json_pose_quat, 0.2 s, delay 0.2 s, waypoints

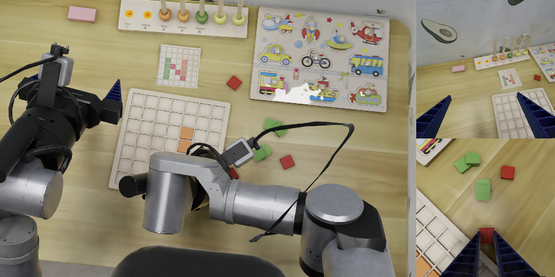R 334 -55 17, 34 -41 -85, -76 -64 1, 24. L 441 212 235, 82 -13 -56, -16 -99 0, 103. Camera 135 -28 1126, 24 2 -97, 10 -99 0
{"right": {"position": [0.334, -0.055, 0.017], "rotation": [0.119, 0.872, -0.404, 0.248], "gripper": 0.024}, "left": {"position": [0.441, 0.212, 0.235], "rotation": [0.037, 0.879, -0.074, 0.469], "gripper": 0.103}}

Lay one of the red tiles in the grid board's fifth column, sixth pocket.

{"right": {"position": [0.333, -0.017, 0.045], "rotation": [0.063, 0.911, -0.289, 0.289], "gripper": 0.013}}
